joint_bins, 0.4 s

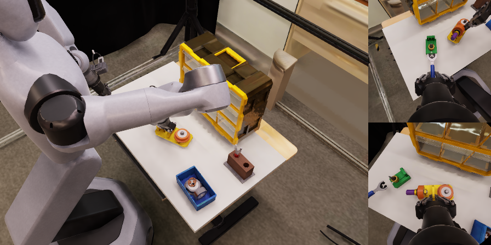R joints -150 -70 72 108 135 0 38, 393 -34 40, 30 14 -94, 41 -91 -1, 10. L joints 144 23 -53 -127 -91 9 -35, 275 234 54, 31 -18 -93, -48 -88 0, 18. Camera -55 -728 1128, 38 50 -78, 79 -61 0

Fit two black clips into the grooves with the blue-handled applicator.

139 123 114 127 89 103 94 0 128 128 128 128 128 128 128 0
